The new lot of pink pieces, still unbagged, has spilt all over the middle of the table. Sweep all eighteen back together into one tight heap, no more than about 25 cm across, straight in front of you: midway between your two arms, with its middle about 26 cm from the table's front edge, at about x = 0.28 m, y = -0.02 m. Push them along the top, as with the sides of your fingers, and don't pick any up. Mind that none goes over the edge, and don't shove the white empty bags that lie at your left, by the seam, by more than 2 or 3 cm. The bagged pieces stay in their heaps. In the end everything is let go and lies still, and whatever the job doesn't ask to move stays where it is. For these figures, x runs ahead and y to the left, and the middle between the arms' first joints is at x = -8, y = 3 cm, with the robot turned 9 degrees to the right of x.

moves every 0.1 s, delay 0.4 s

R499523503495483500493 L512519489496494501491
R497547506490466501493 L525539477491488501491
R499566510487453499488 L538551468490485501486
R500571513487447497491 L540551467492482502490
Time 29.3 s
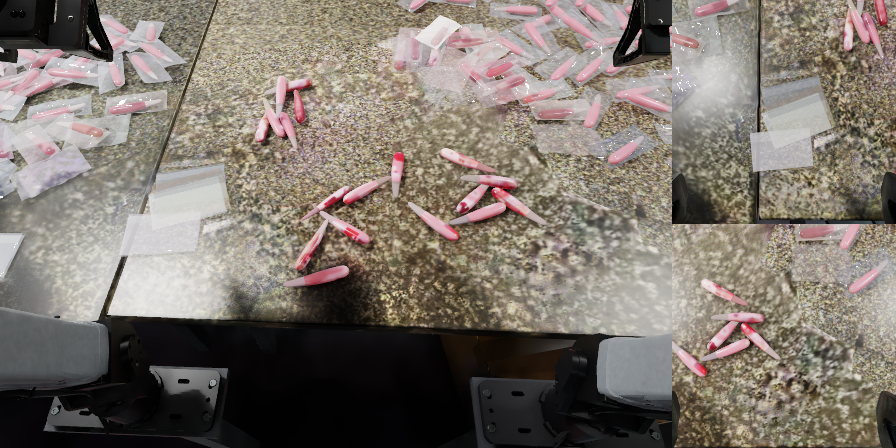C557 R582565340502589546600500496098 L430565345502589546600499497098

R501571511488444494487 L541552467492482501485
R503570510488442492490 L542554468492481500489
R504571508489442490486 L543556469491481501484
R506571508490442489491 L544557468490481501489
R505571507491443488487 L545558466489481500484
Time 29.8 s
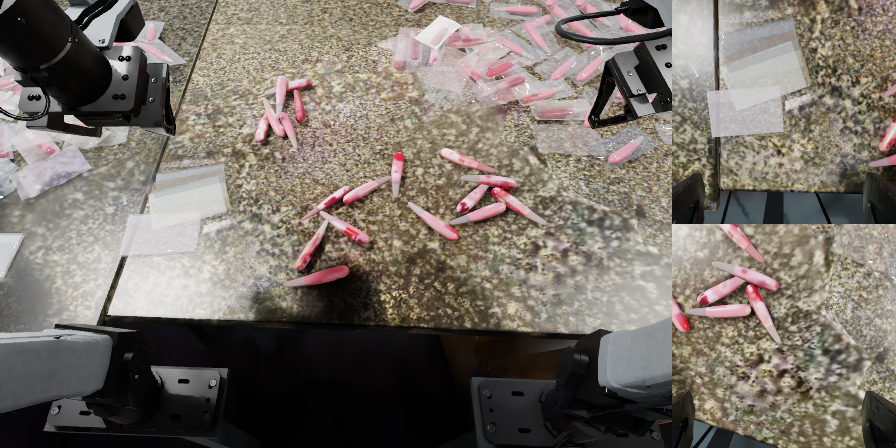C557 R583591343486596523591503542079 L449587332500596529600500501075

R506571508491444488491 L548560463487482499489
R505560506493453489491 L548559463487483498485
R504550505495461491495 L549559463487483498489
R502538503498475494500 L541550468489486498489
R501533501499486497500 L533541473490489499494
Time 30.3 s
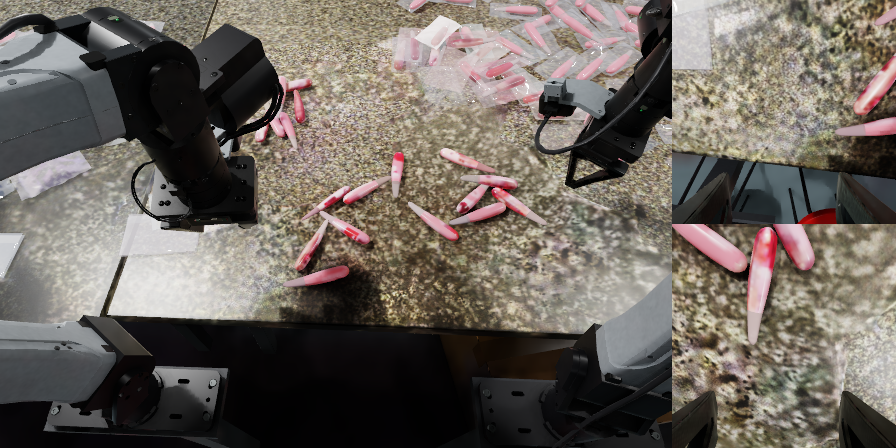C557 R585622348490600499545505589057 L469613317495599512599504510049

R499528498498493499500 L518533484494492499500
R499523498498495499500 L508531491497495499500
R499520499499496499500 L501526495498496500500
R499518500500496499500 L500521496
R497517497499498501500 L501517498499498500500
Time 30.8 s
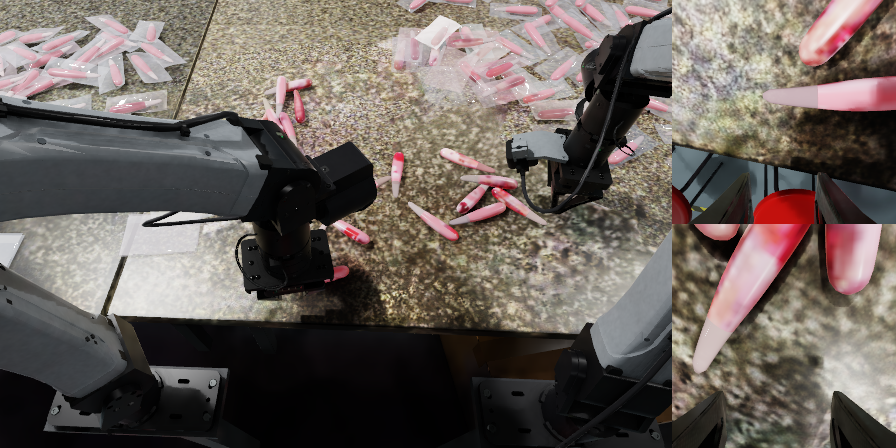C557 R586639349498600495518505598053 L486633306496600499598504520033

R496518491496499502500 L502516498500499499500
R496518490495499502500 L499512499500500500500
R496518490495499502500 L495512499500500502500
R496518490495499502500 L494512498
R496518490495499502500 L494512498
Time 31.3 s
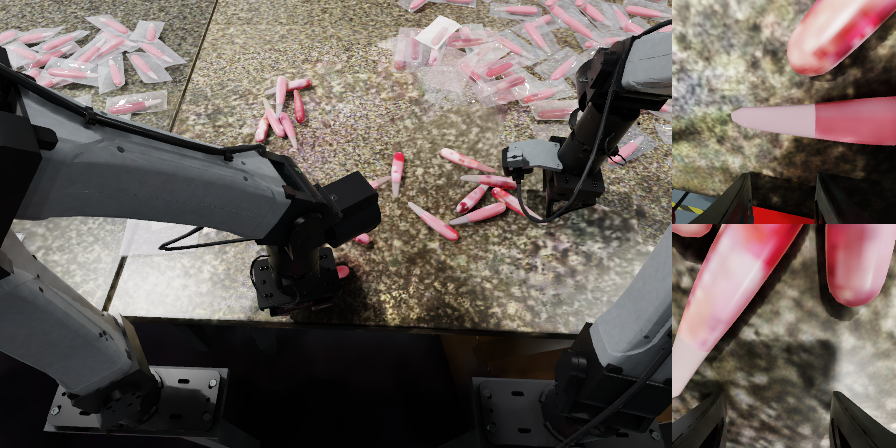C557 R586641351499600498518503598052 L487641306497600499597503522033

R497518490495499502500 L495512498
R497518490495499502500 L495512497
R496518490495499502500 L495512497
R496518490495499502500 L494512498
R496518490495499502500 L495512498
R496518490495499502500 L495512497
R498509495498499501500 L497504502501502501500
R499500500500499501500 L499495507503504499500
L503495517503509499500
L508495527503513499500
L512495545503520500500
L515496558503526500500
L516496562502531498500
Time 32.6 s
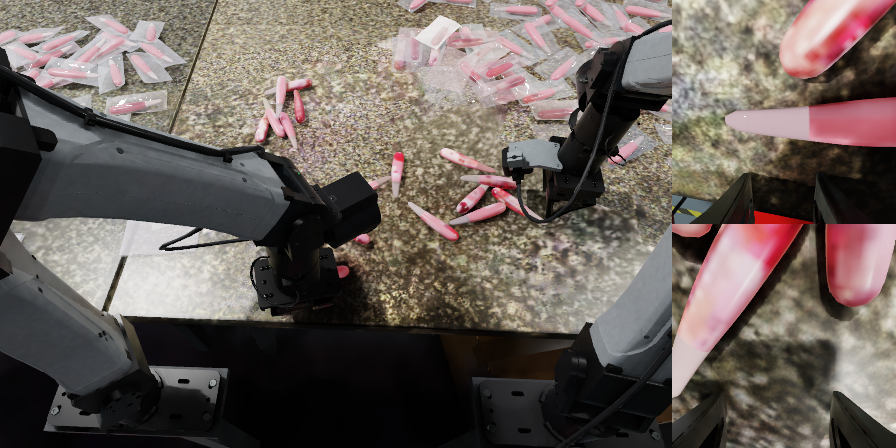C557 R586641351499600498518502598052 L487641306498600499598502519032

R498501500500500501500 L516497561501534497500
R486499498500503501500 L516497561501536497500
R474497496500506501500 L515498562501538498500
R456497498500507501500 L513498562501538498500
R443497502500507501500 L512499562501538498500
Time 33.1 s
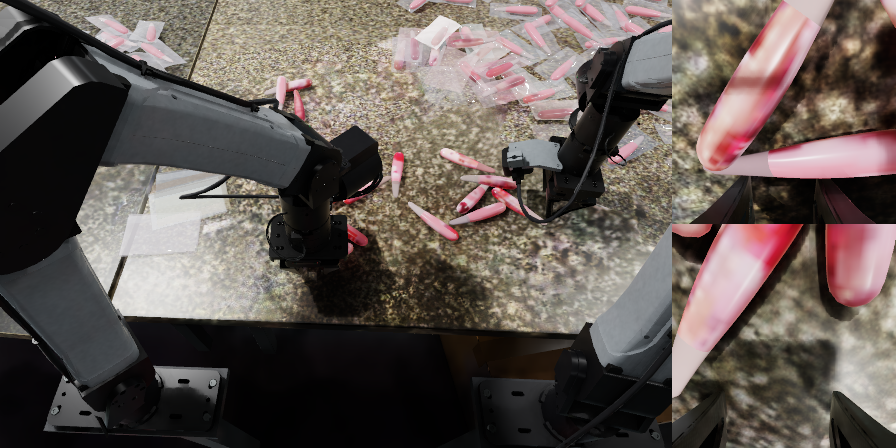C557 R586641351499600498518502598052 L491641326499600500600500494032

R438498512501505501500 L510499551502531498500
R438500521502503502500 L508500540502524499500
R440499526502500502500 L508478521503514498506
R440500525502497502500 L509456509504507497506
R438500522501493503500 L488445527509498494500
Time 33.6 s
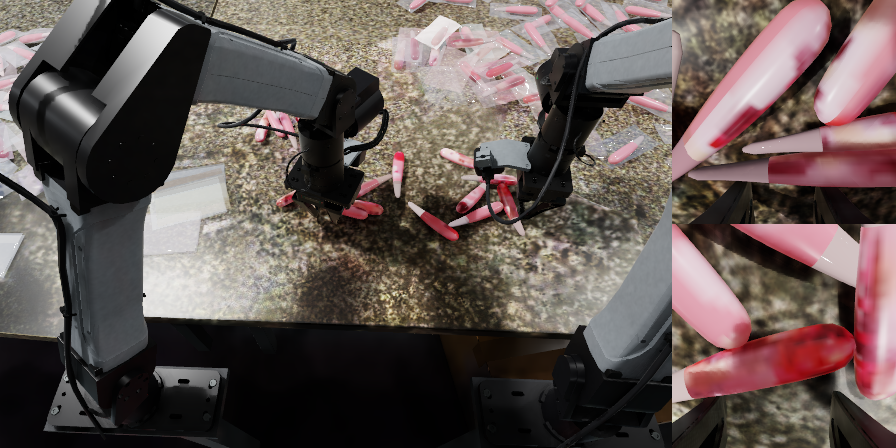C557 R570641351501600497520503598052 L496641349501600499589499454032

R438500520500490503500 L471438552516493490500
R437500520500485503500 L452452569519486489500
R437501518500480502500 L442473571519483491500
R436501516500477502500 L448491577520481494500
R436502514499474503500 L453499581520479496500
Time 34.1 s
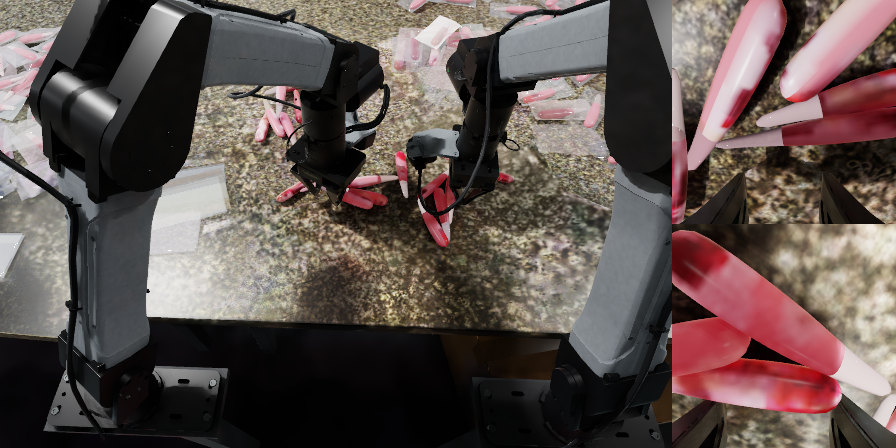C557 R547641359501600499511501599052 L493632356502600502585499448038

R446502510499477504500 L462503583520478497495
R455502507499481506500 L467505585520477498495
R476478506501490507506 L475502585521477499495
R491453509504496507506 L481499588523476499500
R521442516504518507500 L492501588524477500500
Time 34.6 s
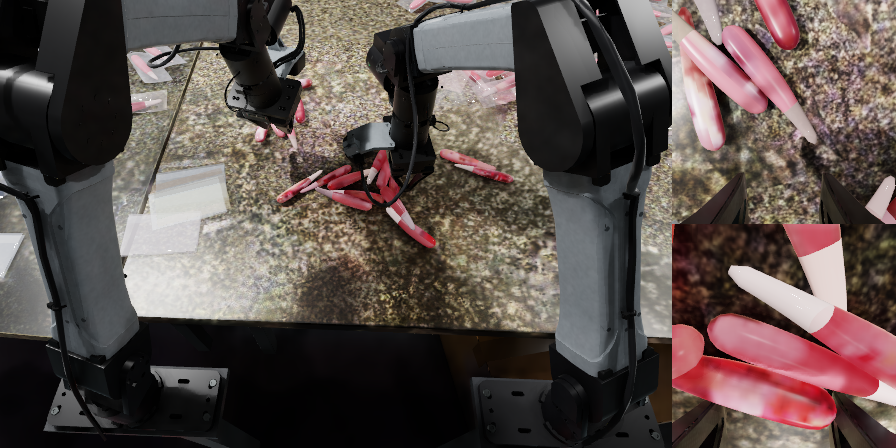C557 R523641365501600500484501599052 L472629388509595531596500474036

R544435525505538508500 L500504587524477500500
R568452531505557508500 L502507573520480501500
R578474529503566506500 L502508560517483501500
R570494528501569506500 L502517532509489502500
R560506529500570505500 L501526511504494502500
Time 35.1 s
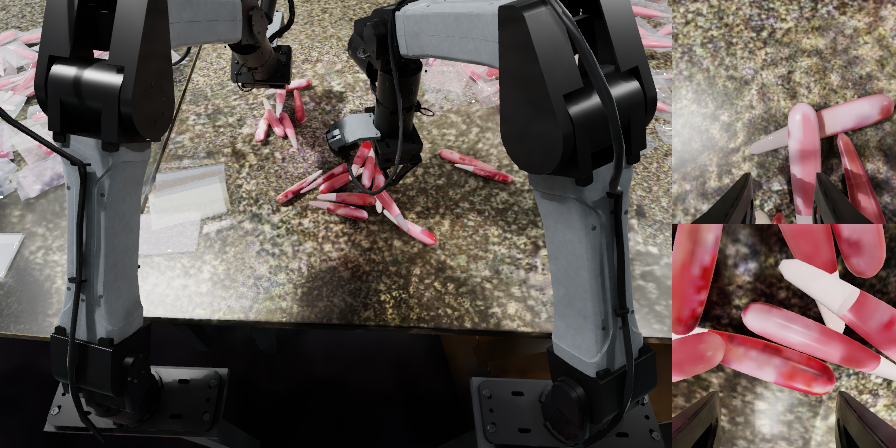C557 R525632366498600496490504599057 L468633424499581559600501499032

R548507530502571504495 L499523503501496501500
R542509529503572502495 L498522500500497501500
R531509529505572501495 L498524499
R525508530507572500500 L498528497499498501500
R514510526507560499500 L494544485492499503500
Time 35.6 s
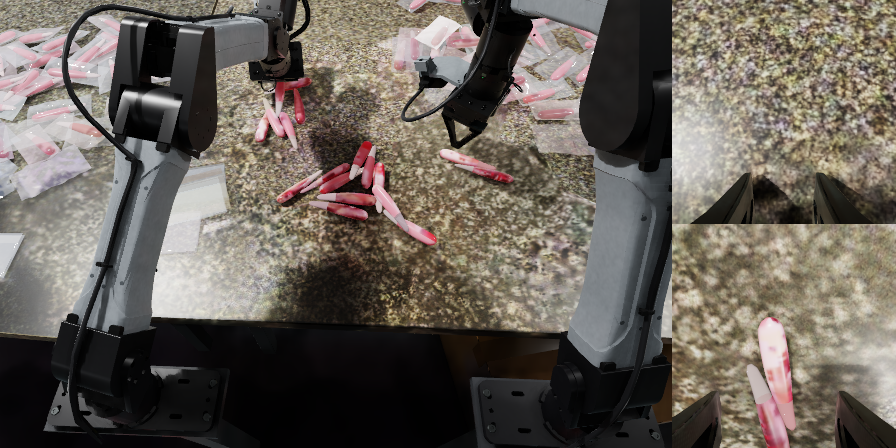C557 R556628378494600504570502571056 L469641437491573567599501511032

R506512522506548499500 L489561472485499505500
R503519510502530499500 L490560472484500504500
R503525500499516499500 L492558473485500504500
R501524496498507499500 L493558473485500504500
R501524495497503499500 L494558473485500504500
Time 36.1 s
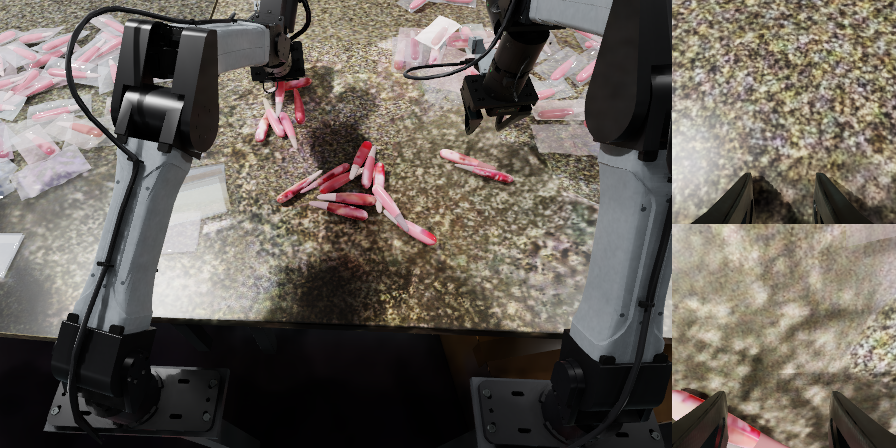C557 R563634386501599512600499501051 L469641439491570570599500512032

R501520498 L493558473485500504500
R500518499 L493558473485500504500
R500517500 L493558473485500504500
R500519500 L493558473485500504500
R501524493496500499500 L493558473485500504500
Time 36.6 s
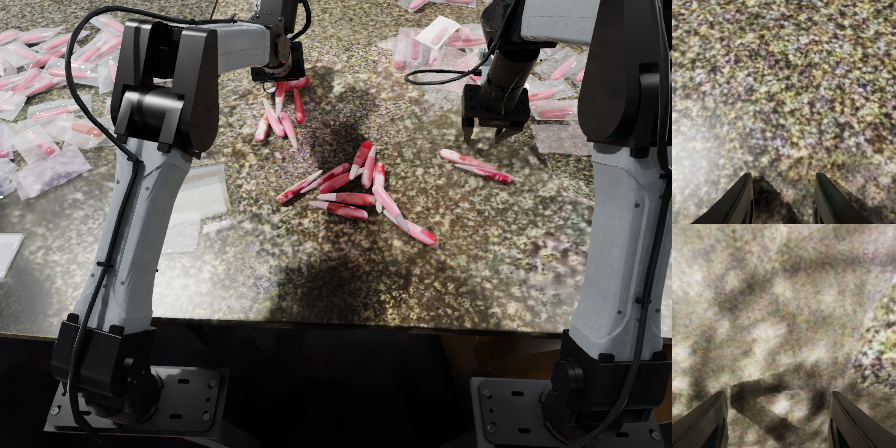C557 R564641386502599511599499487051 L469641439491570571599500512031

R502528486493500500500 L493558473485500504500
R502528485493500499500 L493558473485500504500
R501528486493500499500 L493558473485500504500
R501528486493500499500 L493558473484500504500
R502528486493500499500 L493558473484500504500
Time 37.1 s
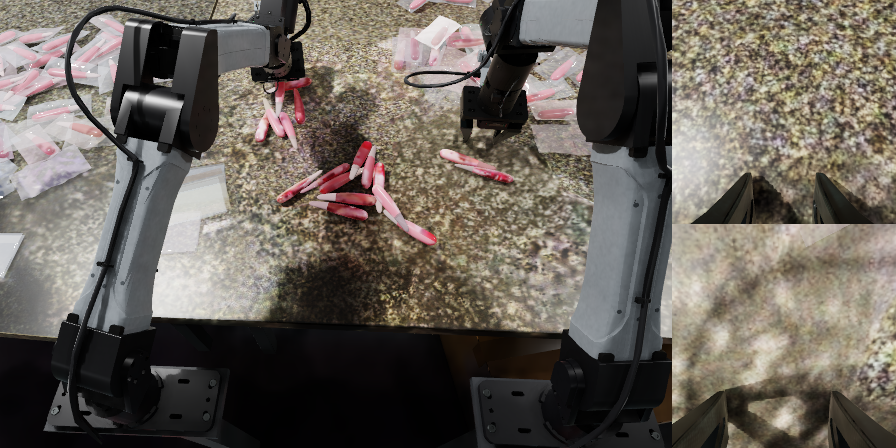C557 R564641387502599513599500487051 L469641439491570571599500512031

R502528486492500499500 L493557474485500504500
R501528486492500499500 L493557474485500504500
R501528486492500499500 L493558473485500504500
R502528486492500499500 L493558473484500504500
R503510480492508502500 L504518482492495499500
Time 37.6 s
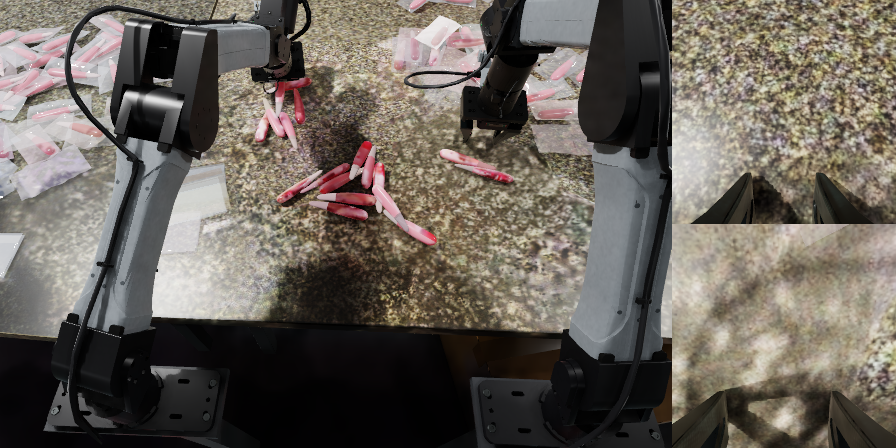C557 R564641387502599514599500487051 L469641439491570571599500512031

R504492474492516504500 L515478491501490494500
R501494455489530505500 L518488470495484495500
R501495443488541505500 L524498452491480495500
R495496450493548504500 L527499443493479494500
R488496461498551503500 L526498442497478494500
R487496471501552500500 L524498441493477491500
R488496476502553497500 L524500440489477487500
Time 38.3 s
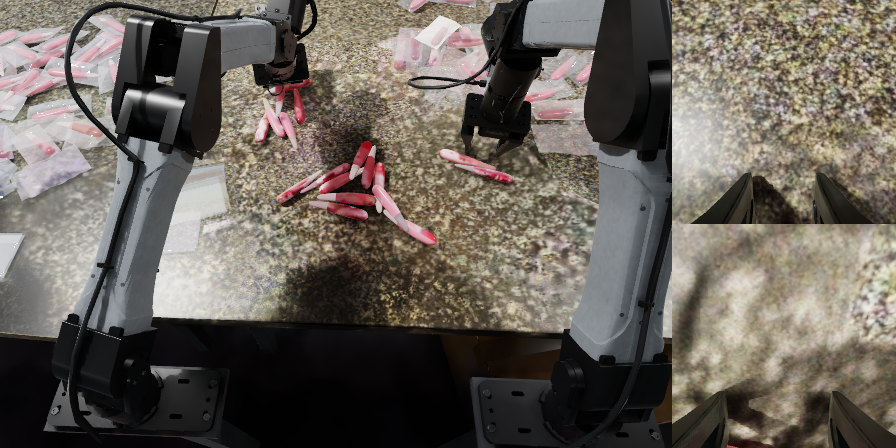C557 R564641375501600502594500467051 L472641430484577562597501524031

R483496479501554497500 L521499440486476484500
R480496481502555497500 L519500438483475482500
R470497482502553498500 L516499435480474479500
R461497481502552499500 L516498433478474478500
R449499487502540499500 L509497447481478479500
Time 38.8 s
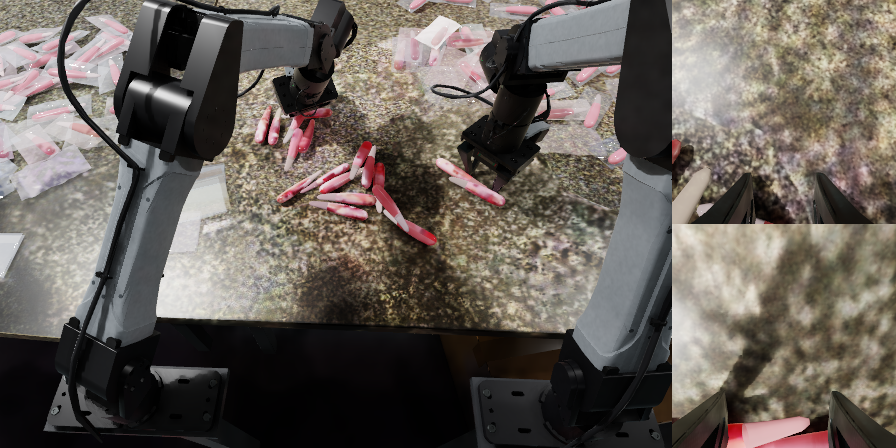C557 R560641360501600498557498418051 L481641405476586545588500547031

R440501492502529500500 L505496463486482482500
R436501493502512500500 L505476487495488487500
R436500495501501500500 L505455504501493491500
R448501498501492500500 L480441521506492497506
R460501499501487501500 L457431534512491502506
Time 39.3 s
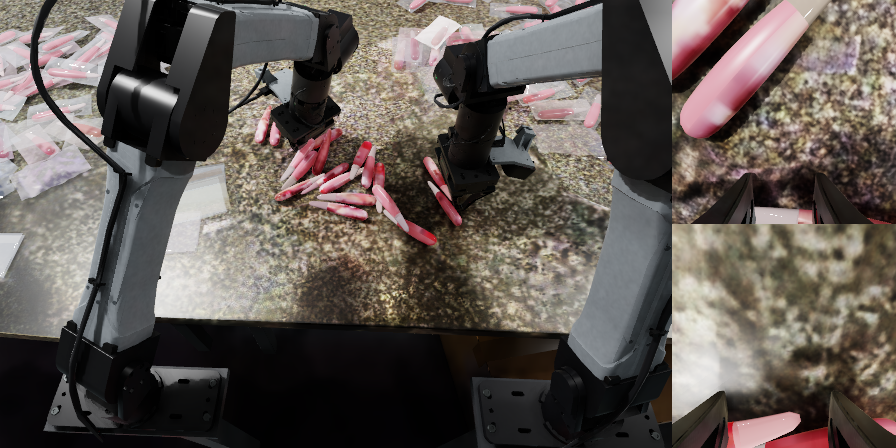C557 R543641353504600498508498400051 L484641383485598515572501569031

R482479505503490502505 L432459535509486506506
R496457511505492503505 L420487536507484509500
R499453492503476502500 L417503533506484510500
R497452473502459502500 L418509532505484511500
R497468460501445501493 L432516528504487510500
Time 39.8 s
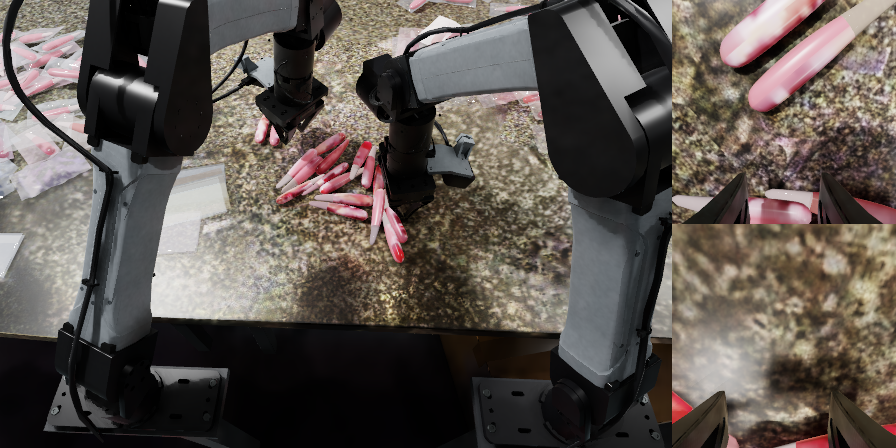C557 R525641350504600499515499401053 L474629385485598509563502578038

R496488452499437500493 L444519525504490509500
R497503452499434500492 L466525512501495506500
R498508454500434500495 L482529502499498505500
R497509463501443501495 L490527498498500504500
R497510470501453501500 L492526495497500504500
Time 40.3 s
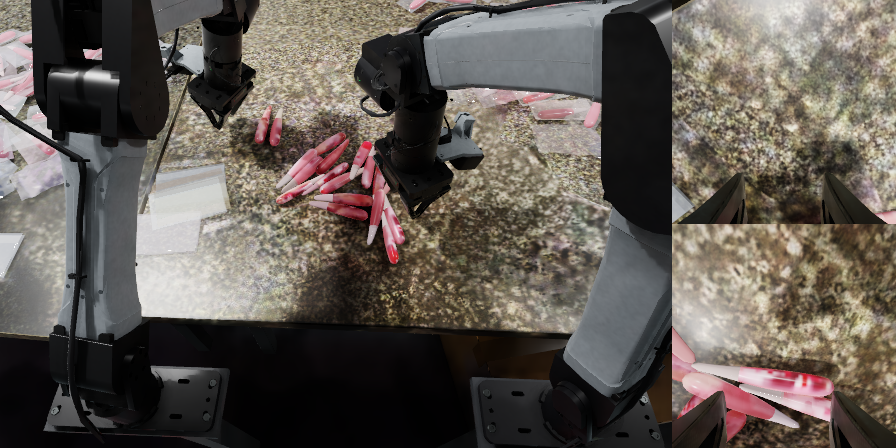C557 R526629338504600498556496418049 L444635394474596507544505590039

R498517484500471501500 L493522498498500503505
R500523492500484500500 L493522498499500503500
R499520498500492500500 L496527491496500502500
R501521497499495499500 L499532483492500501500
R504524497499497497500 L499531482491500501500
